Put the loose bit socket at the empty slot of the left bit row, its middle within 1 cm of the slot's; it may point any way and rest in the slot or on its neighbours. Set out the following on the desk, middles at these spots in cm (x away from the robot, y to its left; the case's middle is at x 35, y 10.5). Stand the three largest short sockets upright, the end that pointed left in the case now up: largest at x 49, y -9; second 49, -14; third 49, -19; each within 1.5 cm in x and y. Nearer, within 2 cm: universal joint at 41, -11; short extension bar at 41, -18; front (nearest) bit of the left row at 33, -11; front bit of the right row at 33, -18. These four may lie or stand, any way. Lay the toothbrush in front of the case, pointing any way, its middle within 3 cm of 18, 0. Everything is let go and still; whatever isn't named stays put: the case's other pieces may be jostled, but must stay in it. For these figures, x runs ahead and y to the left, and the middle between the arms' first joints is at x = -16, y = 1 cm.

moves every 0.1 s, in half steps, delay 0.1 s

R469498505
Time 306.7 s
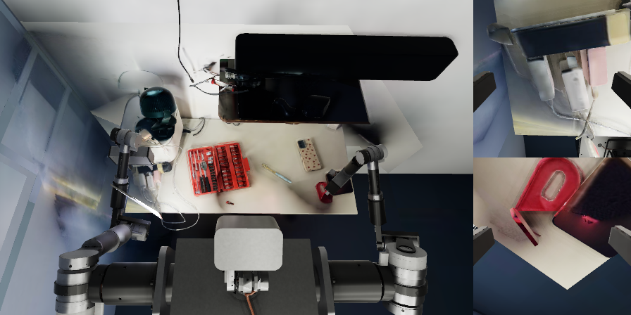C564 R608784354500600501574499568082e638764292 L397781373499600502600501500082e391764305

R440498507 L498504496
R407498516503498501500 L498504496
R384500524504496503500
R387510536512490509482
R402520546520484516482
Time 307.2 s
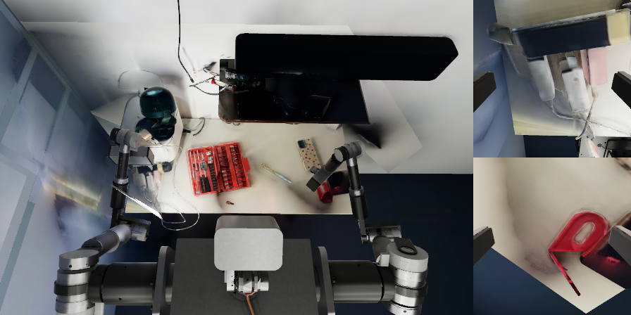C564 R585784359497600505572499570075e626766298 L397781373499600502600501500082e391764305

R420526541518482517480
R431526540520482516483
R432528542521482518480
R432530542521482518483
R446532531512490509492
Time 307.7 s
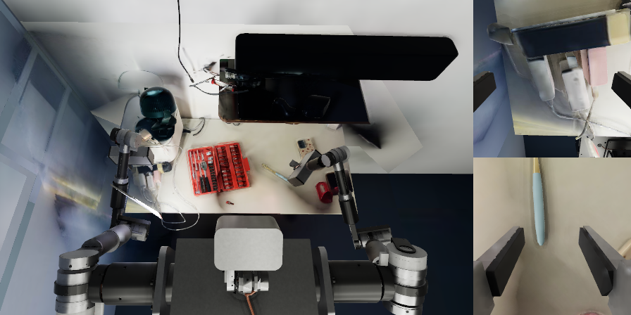C564 R563790373476594525559494581037e619769294 L397781373499600502600501500082e391764305

R461532521504496503495
R481516510
R498506501
R504502498
R505502497
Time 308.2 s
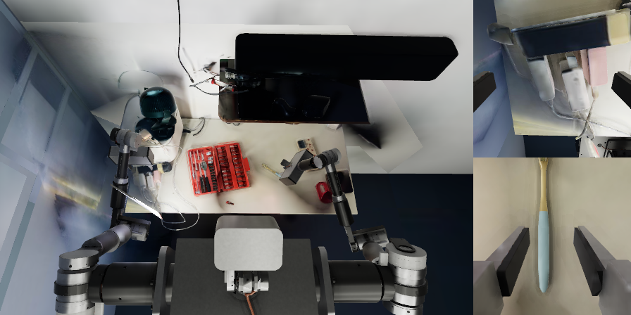C564 R555795377472592527556493583031e616771291 L397781373499600502600501500082e391764305

R504502498
R504502498
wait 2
R492518502
R480534504
R483540502
R491542500
R496532497
R500520496
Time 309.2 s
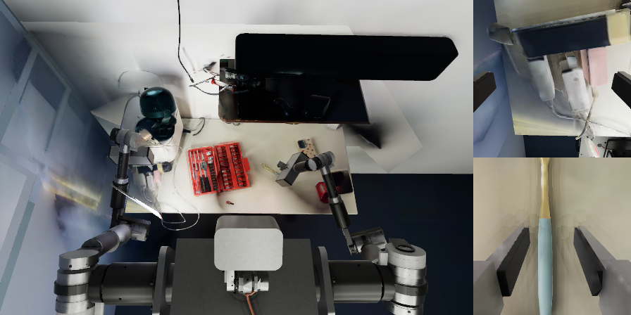C564 R553803378472592527556492582031e615772289 L397781373499600502600501500082e391764305

R499508498
hold
R500500500498502501495
R500500500498502501495
R500500500500500500492
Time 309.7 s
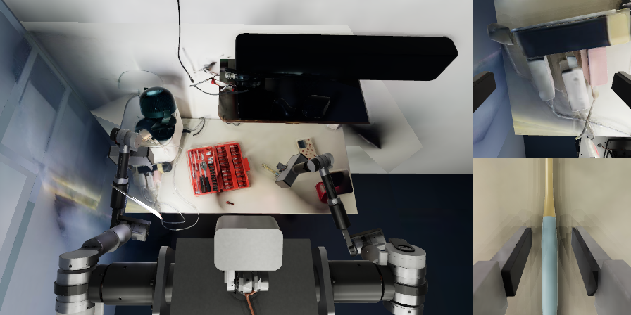C564 R552805377472592527556493582027e615772288 L397781373499600502600501500082e391764305

R500500500500500500492
R503500501500500500492
R500500500500500500492
R500500500500500500493
R500500500500500500494
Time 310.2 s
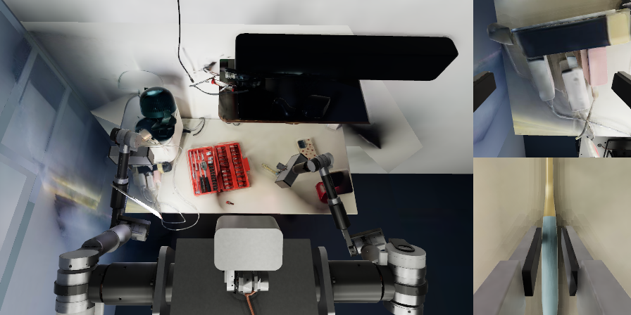C564 R552805377472592527556493582012e615772288 L397781373499600502600501500082e391764305

R500500500500500500495
R500500500500500500495
R500500500500500500495
R500500500500500500506
hold
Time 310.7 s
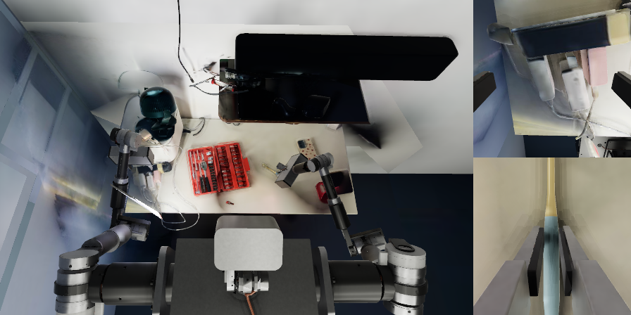C564 R552805377472592527556493582010e615772288 L397781373499600502600501500082e391764305

hold
hold
R500482500
R500466500
R482464487501496502500
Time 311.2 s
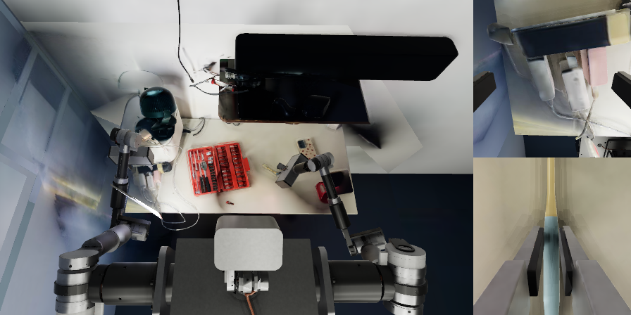C564 R553803377473593526556493582010e615772289 L397781373499600502600501500082e391764305

R462468473501492502500
R433484448500484500500
R406498428500478500500
R398502421500476500500
R399504418500476500500
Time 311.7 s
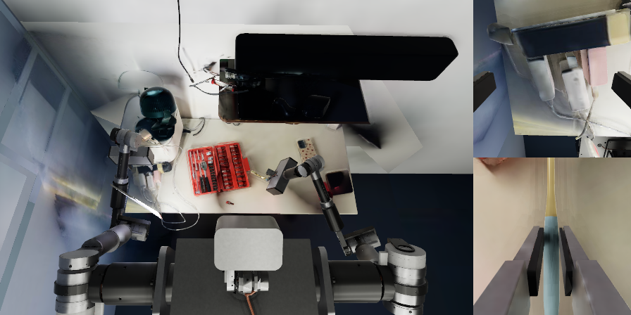C564 R536798365469592523545493589010e608773288 L397781373499600502600501500082e391764305

R400502420500476500500
R400502420500476500500
R423516442501482502500
R449532460501488502500
R478530480
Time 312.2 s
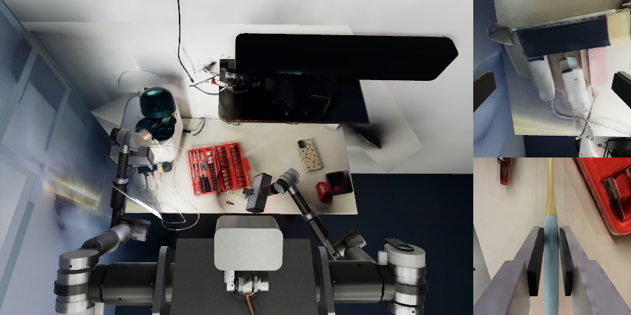C564 R513799347464592517527493596010e598775284 L397781373499600502600501500082e391764305

R496524493
R502514499
R502504499
hold
hold
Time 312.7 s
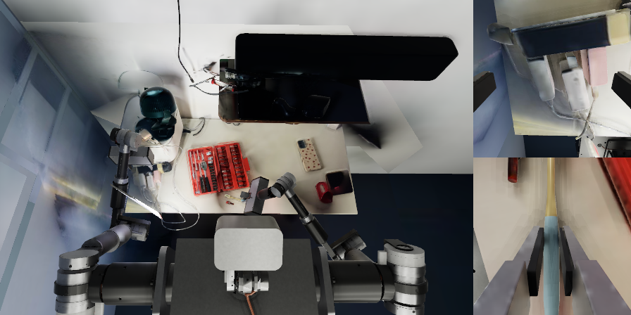C564 R511804344464592516525493596010e598776281 L397781373499600502600501500082e391764305

R500500500499500498514
R500500500499500498507
hold
hold
hold
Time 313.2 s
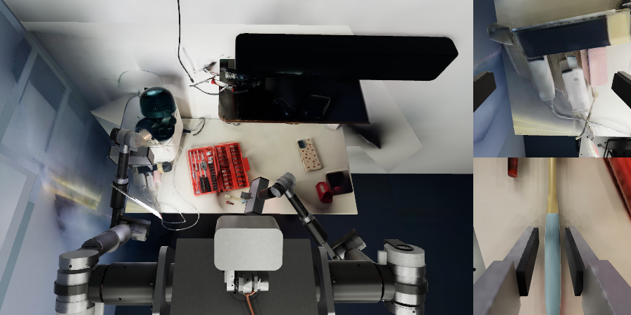C564 R511805344465592516525493596018e598776282 L397781373499600502600501500082e391764305

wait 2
R498488501
R498476501
R496462500499512503500
R491452500499522503500
R482468501498536501507
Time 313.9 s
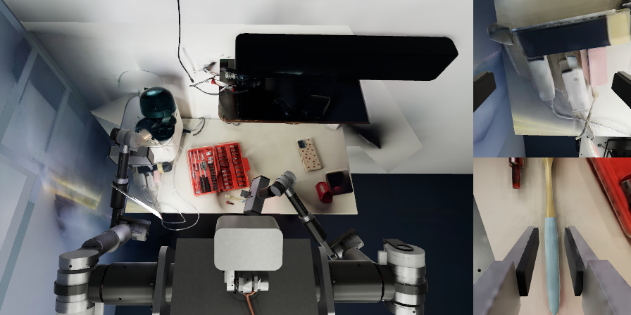C564 R511799344466592517531494595018e595775282 L397781373499600502600501500082e391764305

R477486499496552502507
R475494495496556502506
R474496494496556502505
R474496494495554503506
R475496495495554503505e446490488
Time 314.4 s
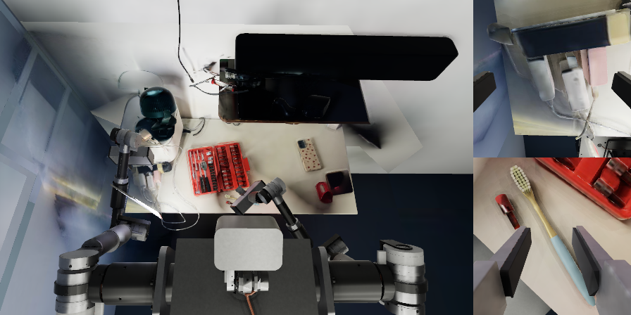C564 R506795345477593530574497567031e580775276 L397781373499600502600501500082e391764305

R475496495496556500506e450486495
R477496494496556500505
R475494495496554502506
R475496495496554502505e451480506
R475498495496556502507e456478519
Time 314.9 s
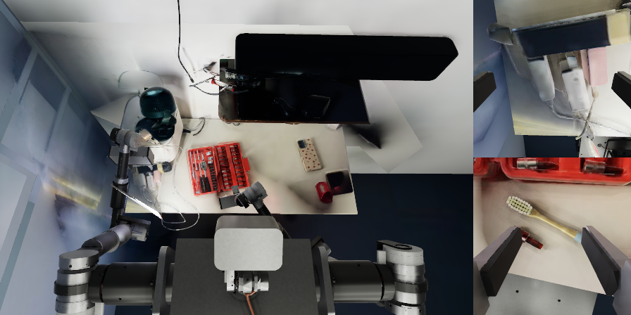C564 R500795344494594533598500517042e565771272 L397781373499600502600501500082e391764305

R477496499496554500506
R478506496496544502500
R478514496498534501500e482486521
R489508497497518499500e499494528
R498498505
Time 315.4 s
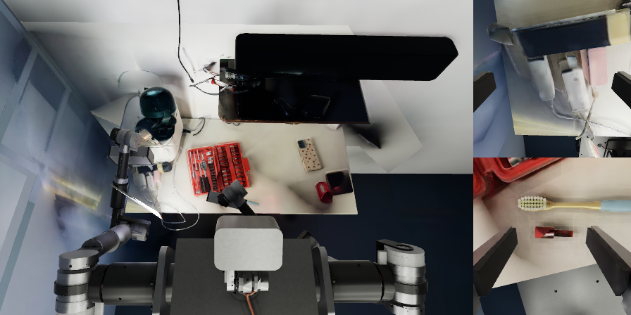C564 R494797342507595530597501475049e555766275 L397781373499600502600501500082e391764305

hold
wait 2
R502518495500502500500
R503536489500504500500
R504536491e528512514
R503530496e531510529
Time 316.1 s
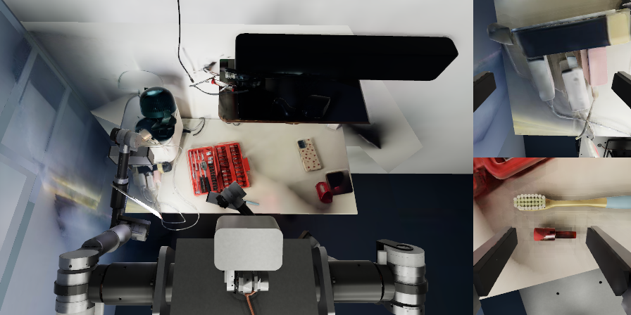C564 R494801341507595529596501473049e556766275 L397781373499600502600501500082e391764305

R505524504
R501522502
R501512502
Re510502515
R502500499500502500495e510502515
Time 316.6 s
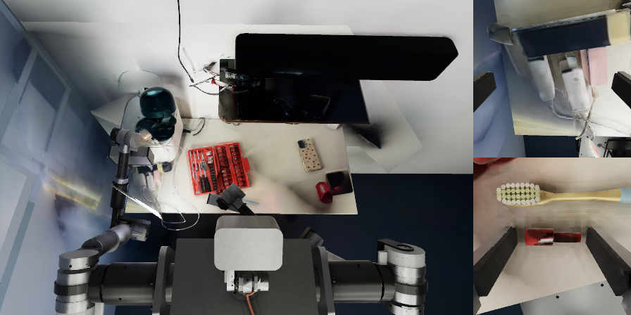C564 R495806342508595530596501473049e560768278 L397781373499600502600501500082e391764305

R501500502502502499495
R500500500500500500492
R499500498500500500492
R500500500500500500492
R500500500500500500492
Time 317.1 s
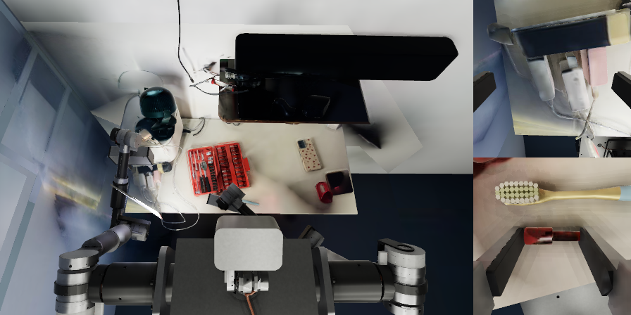C564 R495806341508595530596501472037e561768279 L397781373499600502600501500082e391764305

R500500500500500500492
R500500500500500500495
R500500500500500500495
R500500500500500500506
hold
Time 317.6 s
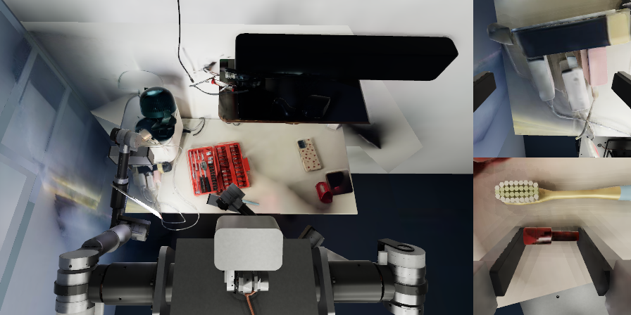C564 R495806341508595530596501472036e561768280 L397781373499600502600501500082e391764305

hold
hold
R500472500
R500446500
R493454547502486504500
R488470588501474506500e526480590
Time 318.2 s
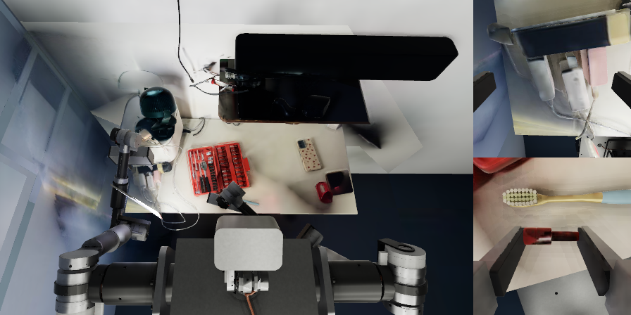C564 R494800343507595530597501475036e561766283 L397781373499600502600501500082e391764305

R492484616502470508500e539474606
R495494637504464507500
R494500633501466506500
R493500626500468509500
R497504595501476506500e527466567
